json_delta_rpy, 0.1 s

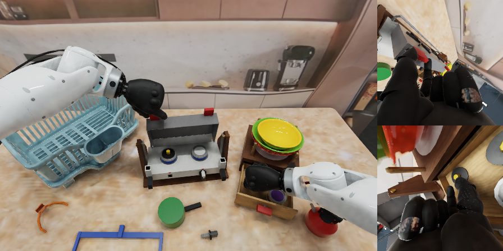R 470 -234 49, 45 -16 -88, -26 -97 4, 19, tips -2 -138 182, -5 -161 182, -10 -140 106, 3 -137 95, 18 -130 87. L 558 107 265, 15 1 -99, 13 -99 0, 27, tips -5 135 182, -4 174 179, -15 141 92, 4 140 85, 17 139 82. Camera 92 -13 692, 70 2 -71, 2 -100 -1

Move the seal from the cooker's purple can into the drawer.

{"right": {"position": {"x": -0.6, "y": 11.5, "z": 17.5}, "rotation": {"roll": 0.3, "pitch": 0.1, "yaw": 0.1}, "grip": 0.26}, "left": {"grip": 0.00}}
